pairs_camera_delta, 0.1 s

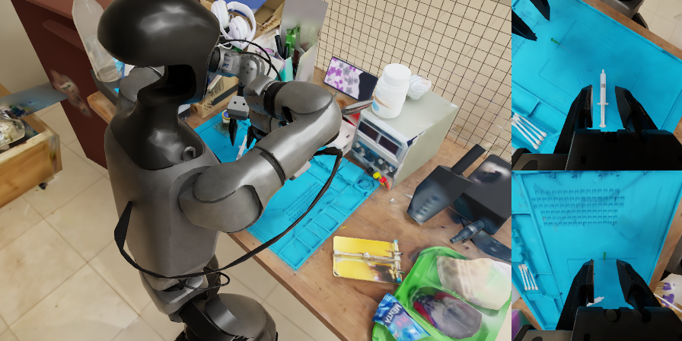R 36 21 838, 8 72 69, -71 52 -47, 32. L -35 -66 914, -14 96 24, -97 -18 15, 31. Camera 688, 0 -66 -75

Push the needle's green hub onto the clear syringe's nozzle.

R: position x=-2 y=+3 z=+5 rotation rx=+0.0 ry=+0.3 rz=+0.4 grip=-15 | L: position x=-1 y=+2 z=+5 grip=-8
